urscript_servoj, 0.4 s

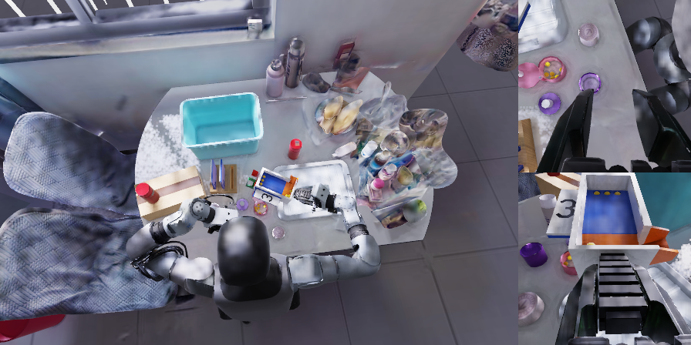R joints -12 -72 17 6 58 -16 59, 263 -176 129, 40 86 -31, 90 -43 -1, 22. L joints -75 79 -34 -44 -58 56 -65, 155 55 180, -21 -58 -79, -95 30 3, 34. Camera -21 -20 1068, 37 -2 -93, -8 -100 -1
servoj([-0.2123, -1.2653, 0.3025, 0.1019, 1.0209, -0.2789, 1.0375]) # right
rq_move(186) # right
servoj([-1.3121, 1.3758, -0.5973, -0.7733, -1.0208, 0.9765, -1.1268]) # left
rq_move(150) # left

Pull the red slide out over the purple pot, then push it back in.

servoj([-0.0561, -1.3288, 0.2432, 0.0560, 1.0535, -0.3724, 1.0727]) # right
rq_move(255) # right
servoj([-1.3147, 1.2732, -0.6947, -0.7077, -0.8909, 0.9620, -1.1102]) # left
rq_move(148) # left
